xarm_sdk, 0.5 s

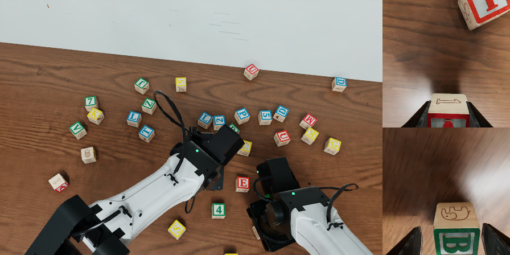R 282 -161 32, 4 2 -100, -88 -48 -4, 49. L 388 -4 41, 30 -2 -96, 3 -100 3, 29. Camera 134 9 777, 46 3 -89, 11 -99 3
right.set_servo_cartesian([282.2, -161.3, 31.7, -177.6, 0.0, -61.6])
right.set_gripper_position(450)
left.set_servo_cartesian([388.3, -4.4, 41.5, 178.3, -17.2, 2.3])
left.set_gripper_position(270)

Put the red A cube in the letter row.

right.set_servo_cartesian([279.4, -160.4, 23.6, -179.7, 0.6, -61.6])
right.set_gripper_position(451)
left.set_servo_cartesian([385.1, -2.5, 24.1, 179.6, -15.5, 2.0])
left.set_gripper_position(171)
